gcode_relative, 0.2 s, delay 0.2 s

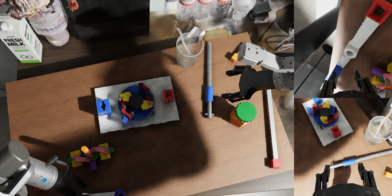R 420 -267 237, 31 59 -74, 88 -47 0, 61. L 239 173 148, -30 -44 -85, 87 24 -43, 39. Camera 169 19 1042, 31 -7 -95, -23 -97 0

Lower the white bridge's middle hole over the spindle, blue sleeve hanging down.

T1 G91 G1 X0.0 Y0.0 Z0.0 A0.0 B0.0 C0.0 S62.3
T2 G91 G1 X-4.8 Y-5.4 Z-6.0 A10.4 B-6.2 C-8.6 S40.2
